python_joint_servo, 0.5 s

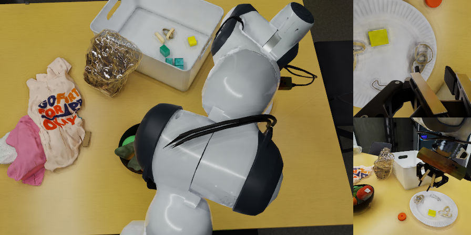R joints -22 11 -13 -118 22 114 -48, 467 -245 116, -1 34 -94, -2 94 34, 39. Camera -2 -5 1014, 40 -5 -92, -14 -99 0
arm.servo_j([-0.381, 0.184, -0.233, -2.053, 0.376, 1.997, -0.846])
arm.gripper.move(0.039)

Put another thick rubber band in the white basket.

arm.servo_j([-0.372, 0.230, -0.199, -2.123, 0.402, 2.108, -0.884])
arm.gripper.move(0.055)
